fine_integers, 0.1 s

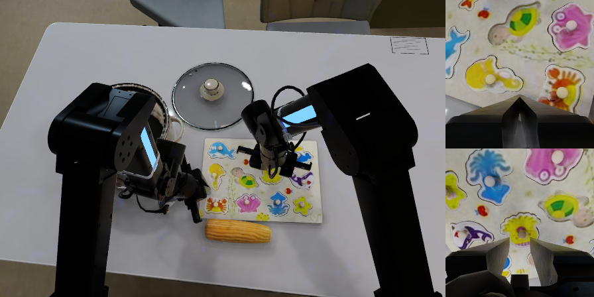R 358 -82 31, 9 -7 -99, 34 94 -4, 27. L 315 83 20, 22 -46 -86, -96 -25 -11, 0. Camera -1 0 850, 46 5 -89, -1 -100 -6
35807,-8187,3124,5221,29955,-874,2726,31508,8323,1976,22048,-17670,6998,0

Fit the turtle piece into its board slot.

35930,-8172,5001,5159,30060,-818,2914,30339,9470,919,22614,-17712,6042,0
